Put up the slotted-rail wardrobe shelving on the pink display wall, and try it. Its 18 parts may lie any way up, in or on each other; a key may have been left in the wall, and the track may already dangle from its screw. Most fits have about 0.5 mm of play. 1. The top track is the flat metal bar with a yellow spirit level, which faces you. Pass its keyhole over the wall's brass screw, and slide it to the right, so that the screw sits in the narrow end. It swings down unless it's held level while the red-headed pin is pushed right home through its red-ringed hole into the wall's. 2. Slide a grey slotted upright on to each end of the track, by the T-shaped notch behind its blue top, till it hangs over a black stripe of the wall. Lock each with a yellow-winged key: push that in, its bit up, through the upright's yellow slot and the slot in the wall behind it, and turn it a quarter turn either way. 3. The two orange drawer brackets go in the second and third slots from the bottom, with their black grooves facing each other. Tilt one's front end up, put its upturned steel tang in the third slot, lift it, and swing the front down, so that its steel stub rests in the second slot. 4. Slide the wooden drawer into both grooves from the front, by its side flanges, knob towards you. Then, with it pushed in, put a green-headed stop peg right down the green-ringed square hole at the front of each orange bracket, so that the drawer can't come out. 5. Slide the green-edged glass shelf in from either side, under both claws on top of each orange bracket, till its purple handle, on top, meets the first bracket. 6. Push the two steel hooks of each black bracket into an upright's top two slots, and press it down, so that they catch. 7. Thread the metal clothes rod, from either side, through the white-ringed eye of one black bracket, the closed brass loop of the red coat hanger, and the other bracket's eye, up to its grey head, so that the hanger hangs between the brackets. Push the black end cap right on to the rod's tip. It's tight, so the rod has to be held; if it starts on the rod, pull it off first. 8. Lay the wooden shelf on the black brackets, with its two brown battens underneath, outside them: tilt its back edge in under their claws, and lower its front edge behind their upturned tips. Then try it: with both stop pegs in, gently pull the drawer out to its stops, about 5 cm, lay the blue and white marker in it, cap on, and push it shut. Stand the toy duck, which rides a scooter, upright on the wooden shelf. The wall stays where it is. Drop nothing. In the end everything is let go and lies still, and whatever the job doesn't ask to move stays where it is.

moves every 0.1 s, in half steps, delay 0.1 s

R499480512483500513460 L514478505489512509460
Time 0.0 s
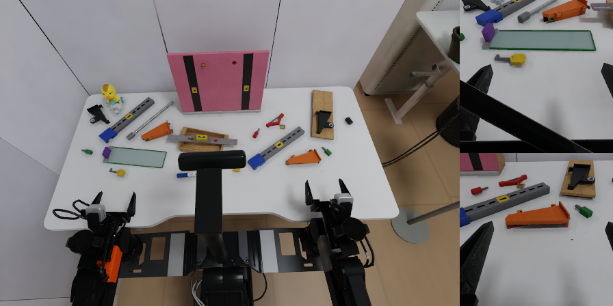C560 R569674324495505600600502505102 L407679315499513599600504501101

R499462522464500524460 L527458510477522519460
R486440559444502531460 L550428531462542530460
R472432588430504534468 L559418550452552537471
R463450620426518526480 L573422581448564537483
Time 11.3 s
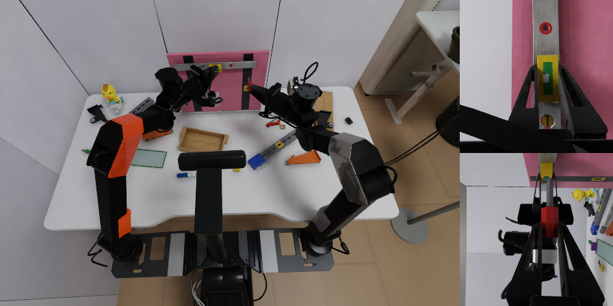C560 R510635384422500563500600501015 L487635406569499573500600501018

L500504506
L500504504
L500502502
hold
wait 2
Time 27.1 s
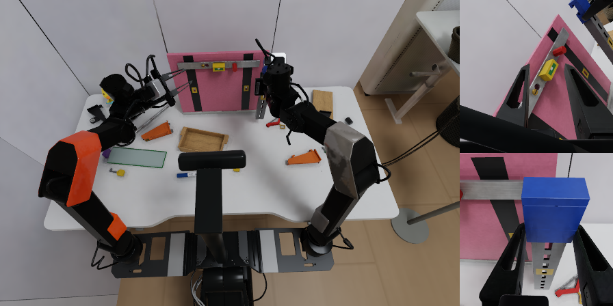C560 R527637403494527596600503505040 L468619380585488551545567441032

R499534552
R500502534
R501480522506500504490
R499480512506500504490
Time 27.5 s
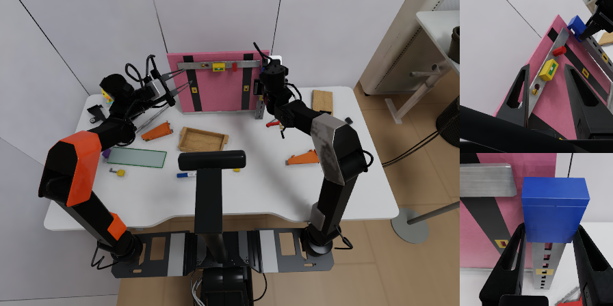C560 R527645410495531595600502504040 L468619380585488551545567441032

R499484510
R500486506
R500484504
R498484502
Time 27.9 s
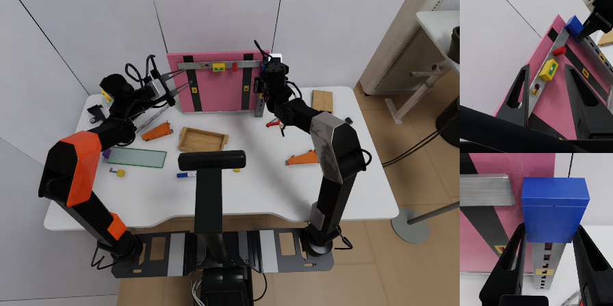C560 R527645411495530595600503504040 L468619380585488551545567441032

R498486502
R498486502
R500490502
R500492500
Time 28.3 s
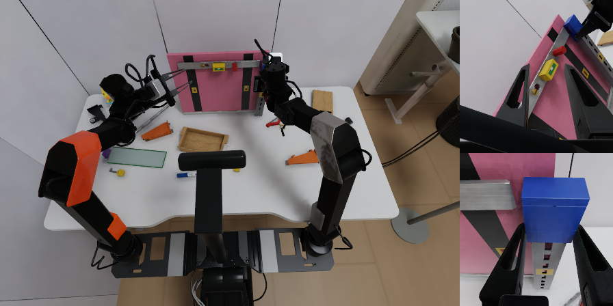C560 R527643411495529596600503504040 L468619380585488551545567441032

R500496500
R500496500
hold
hold
hold
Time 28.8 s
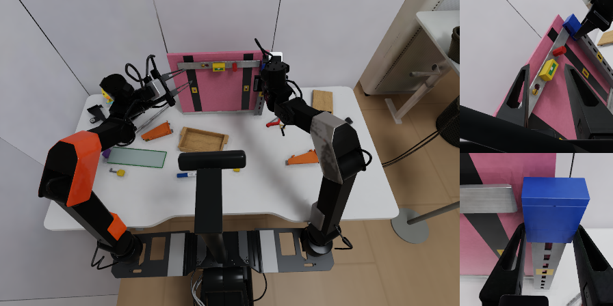C560 R526643411495529596600504504040 L468619380585488551545567441032

hold
R494498500
R488496501
R490496501
R488504501
R490508499
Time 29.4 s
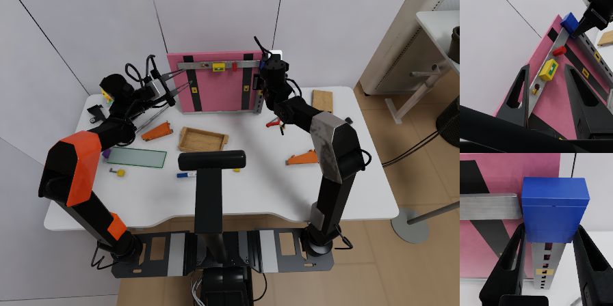C560 R526641412495527596600504504040 L468619380585488551545567441032

R490504499
R494500500
R496496500
R496496500
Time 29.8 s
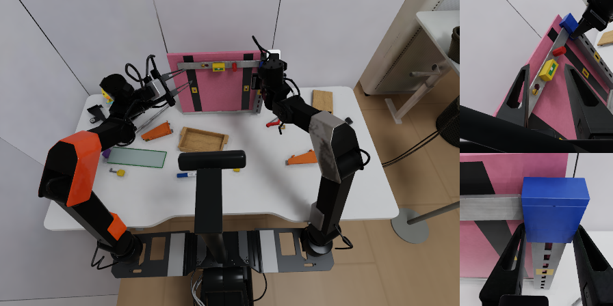C560 R525640412495528596600504504040 L468619380585488551545567441032

R494498500
R494498500
R492504500500498498490
R492508500
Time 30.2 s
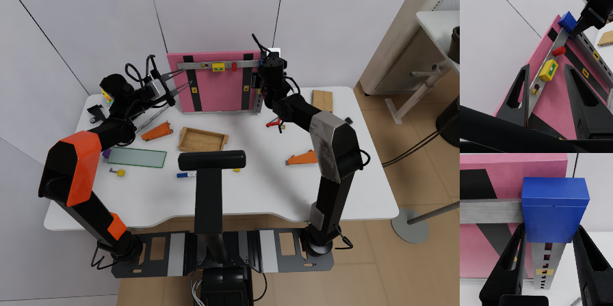C560 R525640412496528596600503504040 L468619380585488551545567441032

R492512500500498498490
R490514499498498496490
R486512497498498492490
R482510497499498490490
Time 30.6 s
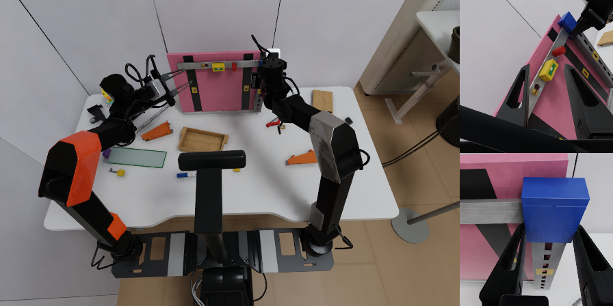C560 R525640412497527596600502503040 L468619380585488551545567441032

R478510499498496494490
R472510498
R466508498498494500490
R500500500500500500490
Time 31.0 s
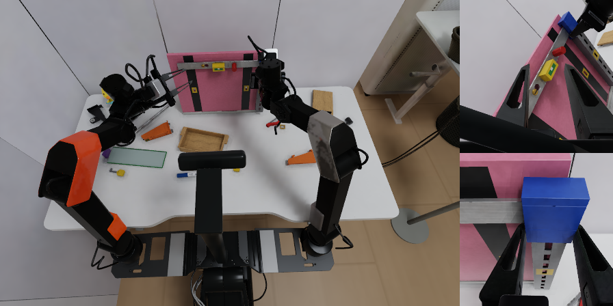C560 R525640412500527596600498501040 L468619380585488551545567441032

R500500500500500500490
R496502500
R496502500
R496504500
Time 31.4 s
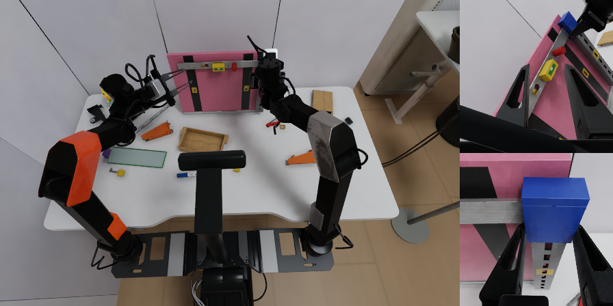C560 R525640412500527596600498500040 L468619380585488551545567441032

R492502500
R490498499
R490496497502498500490
R488494497
R490500499
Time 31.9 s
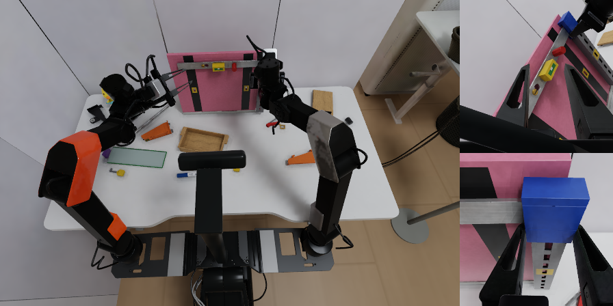C560 R525640412501527596600498499040 L468619380585488551545567441032

R490506499
R492510500498496502490
R494514500
R494518500496496498490
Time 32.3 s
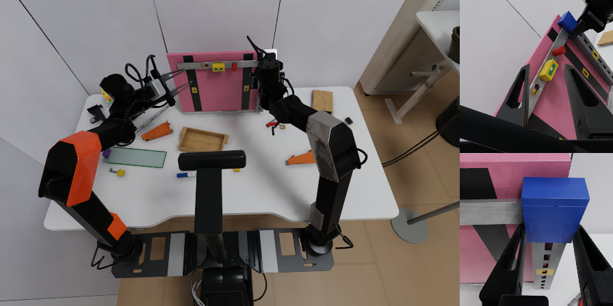C560 R525640412501526597600498499040 L468619380585488551545567441032

R494520500496496498490
R494522502
R494524502496498498490
R490518499496496498490
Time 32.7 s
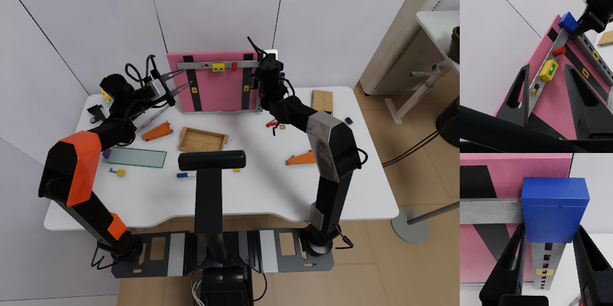C560 R525640412501525597600499500040 L468619380585488551545567441032

R484512499496494500490
R484512499496494500490
R482512499494492500490
R478508499496490500490
R472510498496490500490
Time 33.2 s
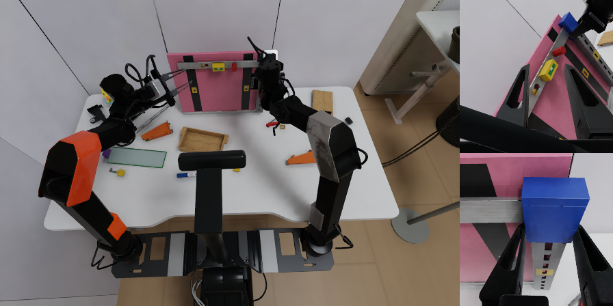C560 R525640412500526597600499500040 L468619380585488551545567441032

R500500500500500500490
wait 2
R496504502
R496508500
R498510500
